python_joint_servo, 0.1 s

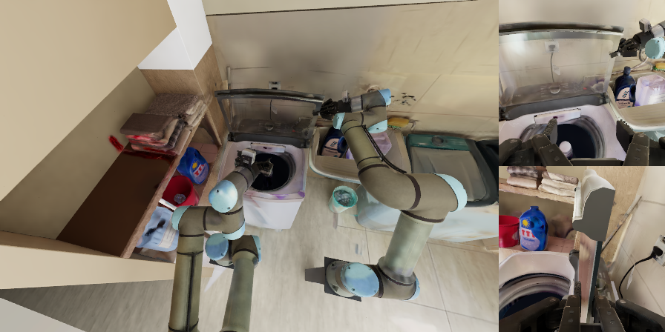R joints -82 -126 -64 -56 154 109, 749 -88 384, 6 92 -40, 99 0 14, 12. L joints -81 -38 -126 -51 72 192, 339 144 480, 83 -17 -53, -20 -98 0, 72. Camera -57 42 1073, 50 20 -84, 21 -97 -10
right.servo_j([-1.429, -2.191, -1.119, -0.981, 2.685, 1.905])
right.gripper.move(0.012)
left.servo_j([-1.407, -0.665, -2.191, -0.885, 1.264, 3.357])
left.gripper.move(0.072)

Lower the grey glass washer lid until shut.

right.servo_j([-1.400, -2.029, -1.346, -0.795, 2.567, 1.877])
